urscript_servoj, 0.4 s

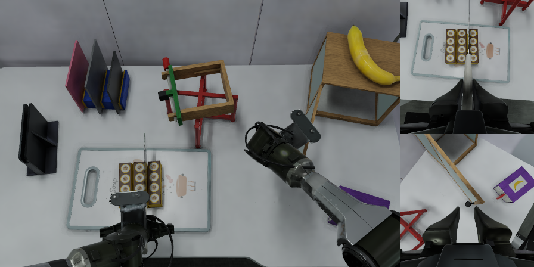R joints 38 106 -75 -31 69 105, 338 -183 151, 28 -38 -88, -82 -57 -1, 29. L joints -61 76 -32 36 44 -89, 182 152 106, 40 4 -91, 8 -100 -1, 18. Camera 5 4 999, 41 2 -91, 2 -100 -2
servoj([0.6619, 1.8418, -1.3024, -0.5443, 1.1970, 1.8384]) # right
rq_move(181) # right
servoj([-1.0577, 1.3318, -0.5589, 0.6210, 0.7737, -1.5574]) # left
rq_move(209) # left

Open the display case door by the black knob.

servoj([0.6686, 1.8407, -1.3082, -0.5268, 1.1949, 1.8200]) # right
rq_move(178) # right
rq_move(255) # left
